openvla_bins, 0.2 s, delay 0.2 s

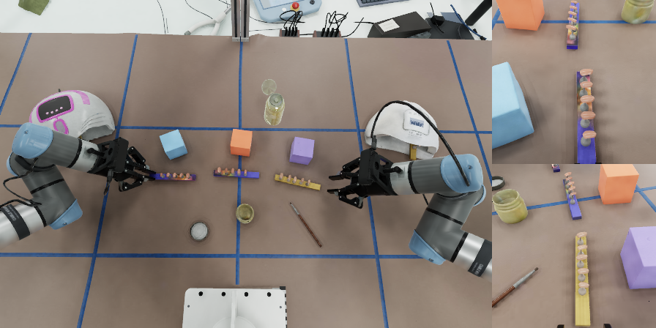R 250 60 768, -60 14 79, 24 -91 34, 38. L -289 35 810, 58 29 76, -2 94 -34, 17. Camera 796, 2 -35 -94

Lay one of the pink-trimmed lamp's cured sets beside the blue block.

128 128 128 128 128 128 110 128 128 128 128 128 128 100
